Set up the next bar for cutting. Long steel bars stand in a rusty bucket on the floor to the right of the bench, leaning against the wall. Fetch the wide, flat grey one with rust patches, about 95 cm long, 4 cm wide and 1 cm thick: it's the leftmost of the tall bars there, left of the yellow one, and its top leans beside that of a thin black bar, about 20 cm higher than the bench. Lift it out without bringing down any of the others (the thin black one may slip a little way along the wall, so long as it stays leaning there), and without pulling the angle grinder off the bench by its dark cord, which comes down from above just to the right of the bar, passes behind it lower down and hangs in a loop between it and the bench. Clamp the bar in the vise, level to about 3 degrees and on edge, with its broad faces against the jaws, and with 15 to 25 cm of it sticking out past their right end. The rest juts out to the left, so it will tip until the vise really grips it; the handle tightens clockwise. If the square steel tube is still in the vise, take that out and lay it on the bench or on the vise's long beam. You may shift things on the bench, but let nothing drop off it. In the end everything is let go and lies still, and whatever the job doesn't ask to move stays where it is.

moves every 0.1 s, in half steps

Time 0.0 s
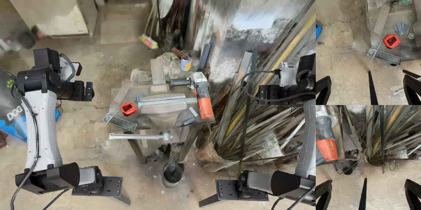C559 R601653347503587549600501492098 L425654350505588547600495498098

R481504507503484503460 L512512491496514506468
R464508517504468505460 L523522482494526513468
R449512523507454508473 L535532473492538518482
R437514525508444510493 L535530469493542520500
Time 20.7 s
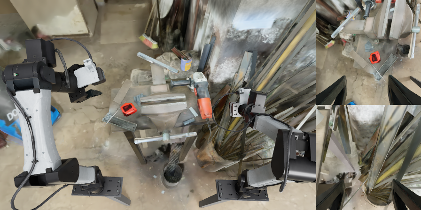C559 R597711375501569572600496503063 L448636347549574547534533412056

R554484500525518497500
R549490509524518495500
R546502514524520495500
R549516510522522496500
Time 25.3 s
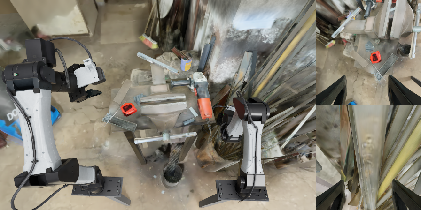C559 R604758388534553577593494463063 L448636347548574547534534412056

R528568532490500502500
R526588517482498503500
R522588517482496503500
R519580516484496502500
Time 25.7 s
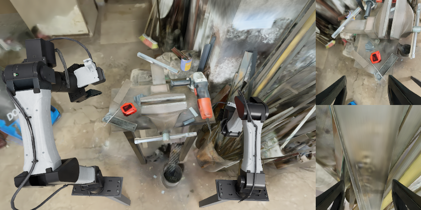C559 R609764397536553577592494462063 L448636347548574547534534412056

R511568500484496502500
R505562491484496504500
R501554482484496504500
R500550478486496503500
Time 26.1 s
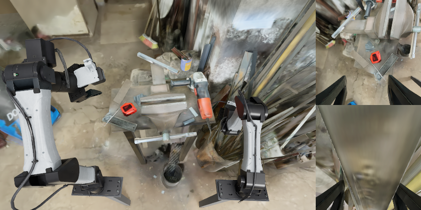C559 R609767399535554577592494462063 L448636347548574547534534412056

R502546478486496503460
R502544478488496503460
R500544478488498503460
R494544481489496504460
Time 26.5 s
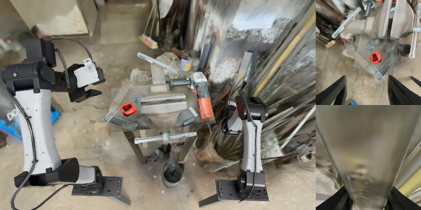C559 R611767399537554576592492461040 L448636347548574547534534412056

R494542481489496504460
R494542481489496504460
R491524462493496505490
R490508444498496505490
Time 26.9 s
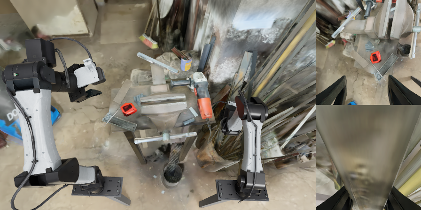C559 R610767398536553577592492462040 L448636347548574547534534412056

R488490427501496504490
R489470425505498502490
R492448443503500503490
R496426463
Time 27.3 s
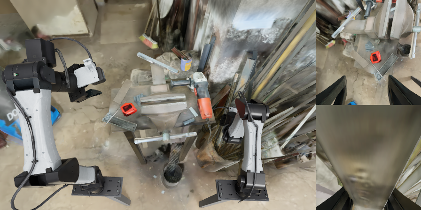C559 R608763387533552579593494465040 L448636347548574547534534412056

R501396493503502501490
R504364522508504499490
R505346535508504499490
R506340536508504499490
